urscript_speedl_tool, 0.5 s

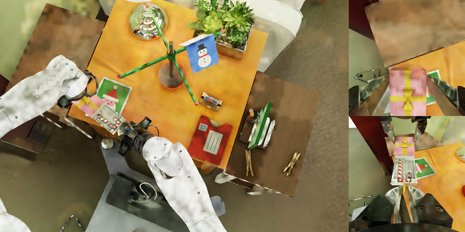R -171 1259 236, -53 74 42, 62 0 78, 16. L -335 1254 362, -16 98 12, 62 1 79, 72. Camera 1336, 0 98 22, 100 0 0

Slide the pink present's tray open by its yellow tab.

speedl(in_tool([0.029, -0.001, -0.036, 0.00, 0.01, 0.00]), a=5) # right
rq_move(215) # right
speedl(in_tool([0.000, 0.001, 0.000, 0.00, 0.00, 0.00]), a=5) # left
rq_move(183) # left
